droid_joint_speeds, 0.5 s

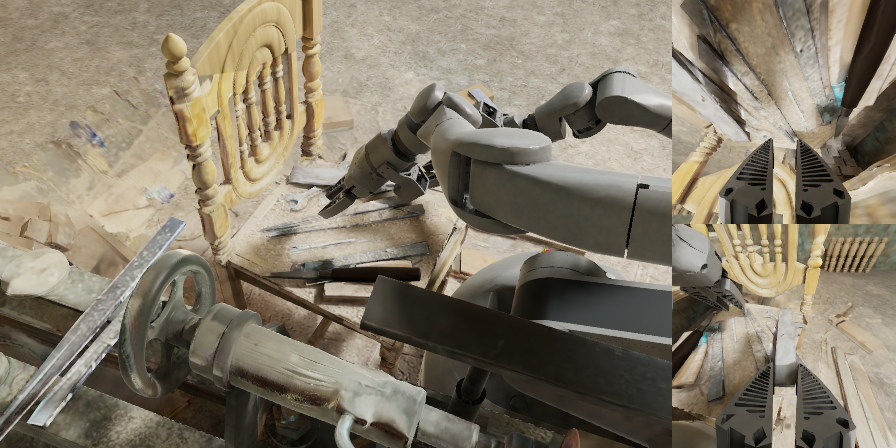R joints -84 -10 8 -137 10 -57 4, 437 -274 77, 72 5 -69, 7 -100 0, 40. L joints -26 -4 117 -67 39 9 -61, 602 -112 89, 57 3 -82, -6 100 0, 41. Camera 316 634 981, 22 -60 -77, -94 -34 0

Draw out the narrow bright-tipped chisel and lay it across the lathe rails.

[0.00, 0.00, 0.00, 0.00, 0.00, 0.00, 0.00, 1.00, 0.45, -0.13, -0.28, 0.20, 0.49, -0.11, -0.07, 0.65]
